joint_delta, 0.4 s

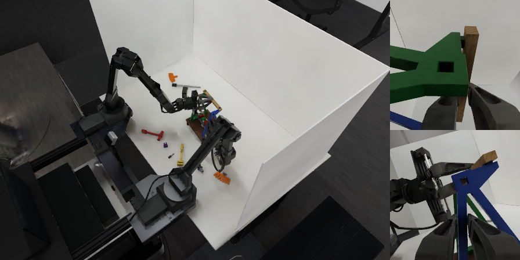R joints -1 47 39 109 109 -156, 335 -100 164, 28 89 35, 93 -15 -34, 11. L joints -51 19 39 -32 -62 -74, 395 -30 230, 93 -37 -1, 1 -2 100, 9. Camera -222 -696 1231, 36 46 -81, 79 -61 0

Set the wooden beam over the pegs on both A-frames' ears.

R500500500500500500489 L501504500502501494491
